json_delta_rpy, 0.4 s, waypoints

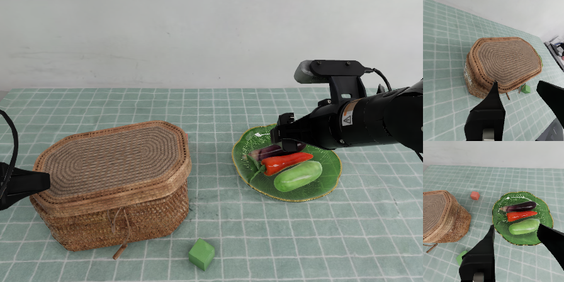R 374 -119 204, 65 27 -71, 25 -96 -13, 78. L 275 285 201, 64 -46 -61, -24 -88 41, 68. Camera 16 33 517, 74 -2 -68, -2 -100 1

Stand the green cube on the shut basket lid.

{"right": {"position": {"x": -49.9, "y": -48.6, "z": 1.7}, "rotation": {"roll": -2.2, "pitch": 1.1, "yaw": -0.8}}, "left": {"position": {"x": -6.4, "y": -65.5, "z": 18.7}, "rotation": {"roll": 5.7, "pitch": 4.8, "yaw": -9.1}, "grip": 0.67}}
